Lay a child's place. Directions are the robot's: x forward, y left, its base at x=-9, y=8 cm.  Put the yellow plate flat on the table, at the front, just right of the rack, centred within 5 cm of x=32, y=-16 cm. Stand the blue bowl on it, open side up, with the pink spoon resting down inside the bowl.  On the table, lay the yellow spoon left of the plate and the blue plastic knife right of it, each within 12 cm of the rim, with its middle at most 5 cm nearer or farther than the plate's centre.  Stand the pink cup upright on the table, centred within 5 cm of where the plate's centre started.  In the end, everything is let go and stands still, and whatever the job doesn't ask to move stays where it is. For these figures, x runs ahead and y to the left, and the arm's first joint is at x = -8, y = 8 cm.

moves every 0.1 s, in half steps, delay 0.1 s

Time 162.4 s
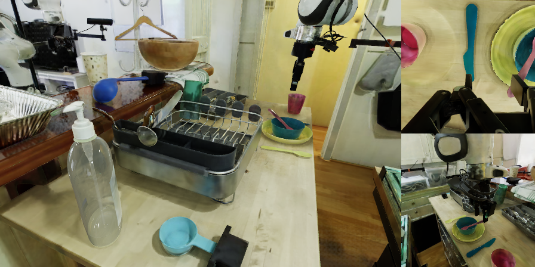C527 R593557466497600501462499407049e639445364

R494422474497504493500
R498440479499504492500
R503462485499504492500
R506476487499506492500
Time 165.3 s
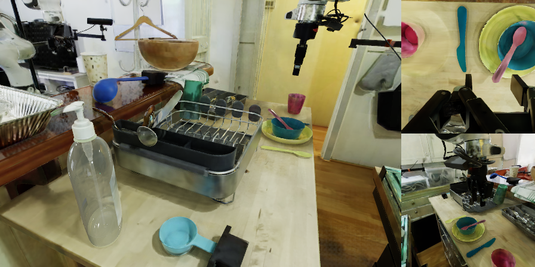C527 R591544462499600500461500408049e642443358

hold
hold
hold
hold
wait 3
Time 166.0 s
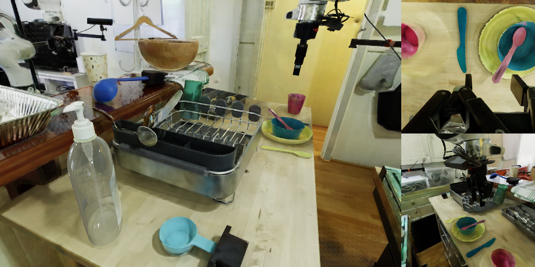C527 R592544462500600500461500408049e642443358

hold
hold
hold
hold
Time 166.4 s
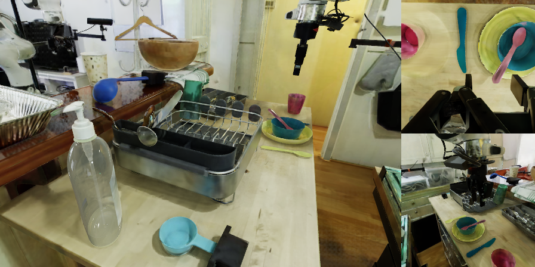C527 R592544462500600500460500408049e642443358

hold
hold
hold
hold
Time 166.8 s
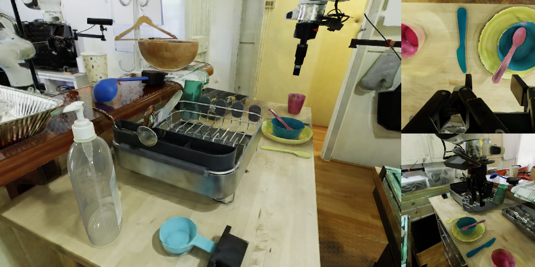C527 R592544462500600500460500408049e642443358

done
